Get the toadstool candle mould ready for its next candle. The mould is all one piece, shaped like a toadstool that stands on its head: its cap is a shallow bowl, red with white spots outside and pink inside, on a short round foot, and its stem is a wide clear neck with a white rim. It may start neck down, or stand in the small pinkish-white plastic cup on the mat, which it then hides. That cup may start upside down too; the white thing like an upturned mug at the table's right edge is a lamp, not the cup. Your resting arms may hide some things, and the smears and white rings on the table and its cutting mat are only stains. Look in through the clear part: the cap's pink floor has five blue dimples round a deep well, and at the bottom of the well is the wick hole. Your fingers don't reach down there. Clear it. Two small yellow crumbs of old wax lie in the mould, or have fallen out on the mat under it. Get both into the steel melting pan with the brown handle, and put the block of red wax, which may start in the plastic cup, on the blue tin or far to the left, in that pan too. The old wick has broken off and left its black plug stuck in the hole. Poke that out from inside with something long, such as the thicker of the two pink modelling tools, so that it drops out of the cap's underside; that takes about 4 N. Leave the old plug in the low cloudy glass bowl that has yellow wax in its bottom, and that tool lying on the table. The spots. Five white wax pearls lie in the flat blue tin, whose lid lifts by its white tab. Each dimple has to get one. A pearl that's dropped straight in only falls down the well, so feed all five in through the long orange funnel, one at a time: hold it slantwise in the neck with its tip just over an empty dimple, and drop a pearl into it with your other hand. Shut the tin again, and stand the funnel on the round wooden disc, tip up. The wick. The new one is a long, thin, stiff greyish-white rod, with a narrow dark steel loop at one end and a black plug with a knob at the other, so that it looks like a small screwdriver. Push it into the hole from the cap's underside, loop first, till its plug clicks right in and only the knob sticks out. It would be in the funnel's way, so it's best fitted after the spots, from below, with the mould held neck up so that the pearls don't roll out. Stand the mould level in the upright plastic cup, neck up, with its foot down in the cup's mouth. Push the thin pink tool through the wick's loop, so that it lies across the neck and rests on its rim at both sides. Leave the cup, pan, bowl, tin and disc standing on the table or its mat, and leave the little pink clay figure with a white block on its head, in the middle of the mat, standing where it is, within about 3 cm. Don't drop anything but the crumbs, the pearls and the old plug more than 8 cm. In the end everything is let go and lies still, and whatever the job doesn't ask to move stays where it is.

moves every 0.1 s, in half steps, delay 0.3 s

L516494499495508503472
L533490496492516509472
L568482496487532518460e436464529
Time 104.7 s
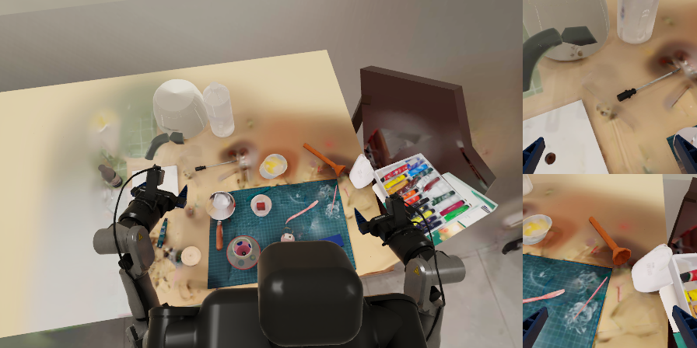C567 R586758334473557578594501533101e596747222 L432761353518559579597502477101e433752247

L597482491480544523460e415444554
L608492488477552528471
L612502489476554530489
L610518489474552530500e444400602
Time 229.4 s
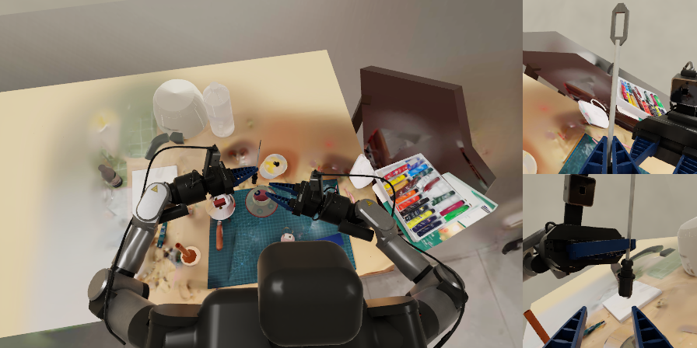C567 R508749344406495532527543586036e612737268 L501740355593504537534452419003e415733269

hold
R493502503
R485502505498502502500
R472500511
R463498514497500504500
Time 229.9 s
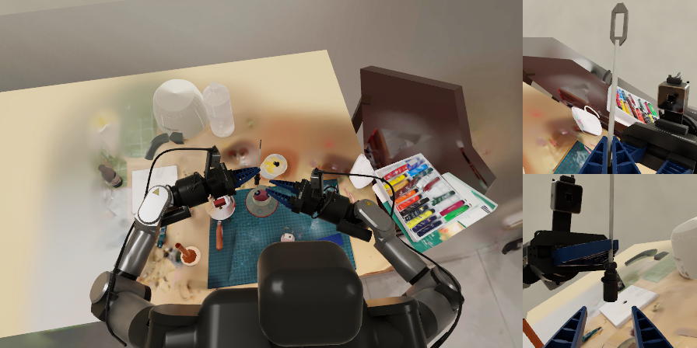C567 R509749346406494535529544585036e610739268 L502739354593501537533450420003e416735268

R463496514
R467498513
R479498506
R487500504
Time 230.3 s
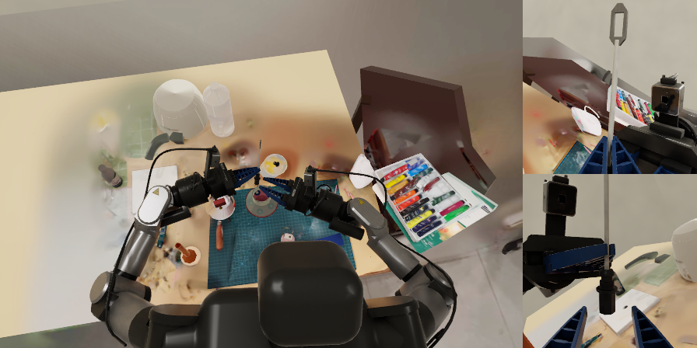C567 R503749348407493536529546584036e607740270 L502739354593501537532450420003e416735268

R491500503500500500464
R494500501500500500464
R498502500500500500479
R500504502500502500487
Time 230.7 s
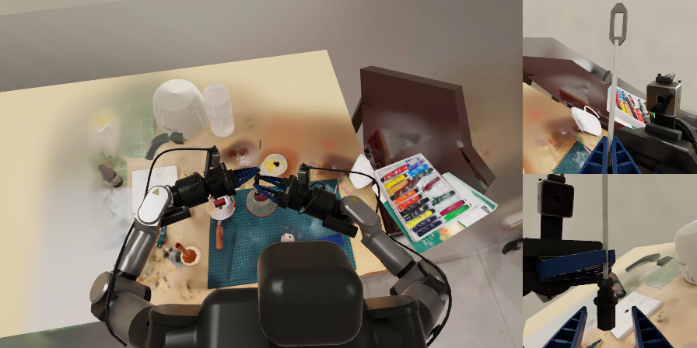C567 R499749350407492535528546584028e604741273 L502739354593501537532450420003e416735268

R500502502500502500487
R500502502498500500487
hold
hold
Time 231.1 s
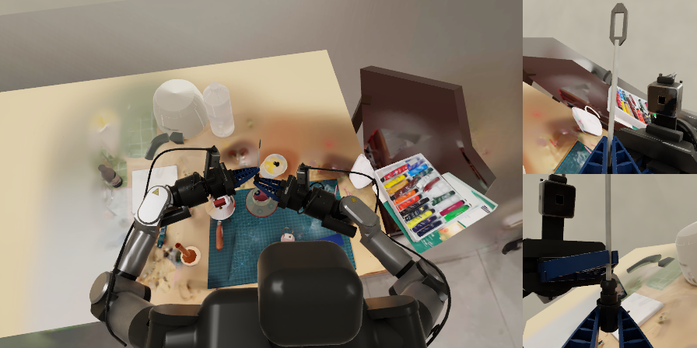C567 R499748350407492535528546584013e604741273 L502739354593501537533450420003e416735268

hold
hold
L502500498500500500520
L502500498500500500520
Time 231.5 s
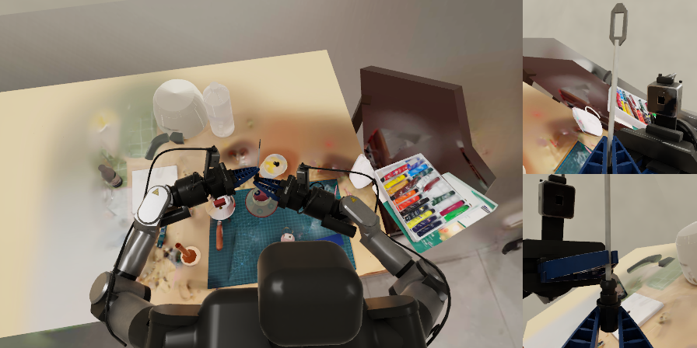C567 R499748350407492535528546584013e604741273 L502739354593501538533450420003e416735268

L500500500500500500513
hold
hold
L497502504
L497502504
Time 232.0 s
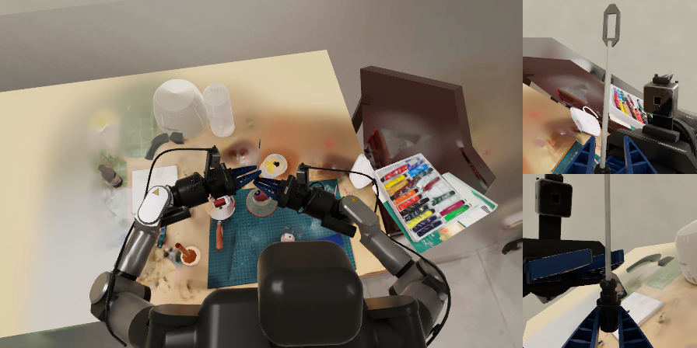C567 R499749350407492535528547584013e604741273 L503738354593500537532450420022e415735267

L488502498
L479502494
L464510484505500507533
L457520476508502512533
R516500499509502497490 L468542474516504523540
R533498498515504495490 L480558474522506534540
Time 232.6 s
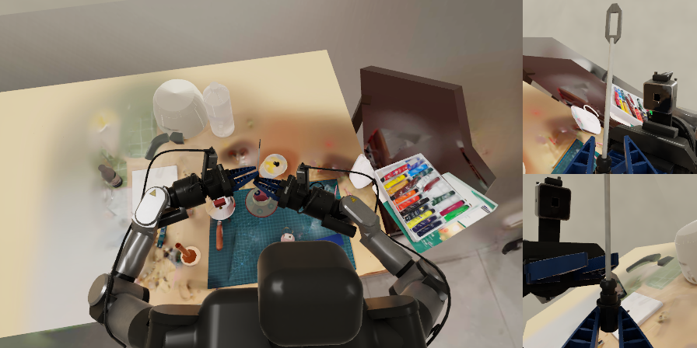C567 R499749350407492535528547584013e604741273 L500739353593501537533451419029e414735266

R566494495530506493490 L491568470523508541530
R591492492542508491490 L495574471525508541512
R607496494542510491490 L497572471526508539500e491496482
R607496494543510489490 L497568473524508539500
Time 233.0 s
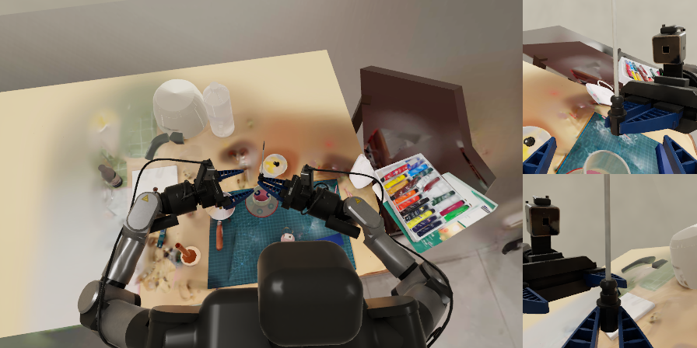C567 R504748349407491536531537587013e606741270 L494748348593515535538469413088e410732262

R579498500530510493490 L498546479516506527500
R553498499517506495490e499508473 L498530486509504516500
R525498498509502497490e495508485 L499516494506502509500
R510498502 L501506496
